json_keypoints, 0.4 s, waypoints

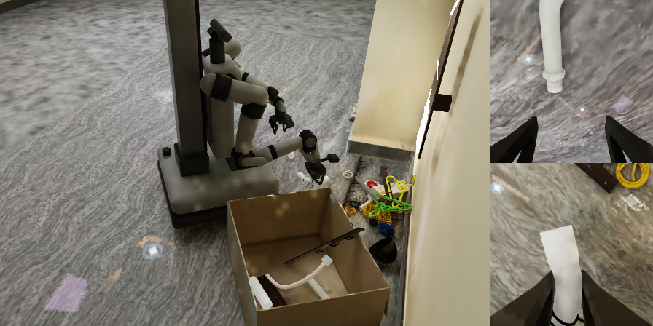R 431 -198 130, 30 -1 -95, -2 -100 0, 23. L 434 300 113, 0 0 -100, -98 -20 0, 58. Base. Camera -354 -1589 1297, 25 79 -56, 95 -30 0
{"right": {"points": [395.0, -197.3, 244.5, 431.3, -176.6, 130.0, 430.4, -219.7, 130.1]}, "left": {"points": [434.1, 299.7, 232.9, 395.9, 292.0, 112.9, 471.9, 307.8, 112.8]}, "base": [0.0, 0.0, 0.000]}

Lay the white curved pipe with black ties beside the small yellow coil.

{"right": {"points": [394.9, -197.2, 244.5, 431.1, -188.1, 130.0, 430.7, -208.1, 130.0]}, "left": {"points": [434.2, 299.7, 232.9, 396.0, 292.0, 113.0, 471.9, 307.8, 112.8]}, "base": [12.6, -14.7, 0.000]}
